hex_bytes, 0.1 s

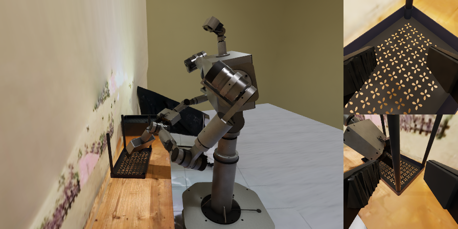R -104 523 1199, -70 37 -61, -65 1 76, 61. L -223 629 1067, -44 77 46, 72 0 70, 72. Base. Head 0 57. Camera 677, 0 34 94, 100 0 0

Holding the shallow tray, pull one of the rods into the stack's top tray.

8048077FE7F27FE7F52B080080080080080080000A800800800800800
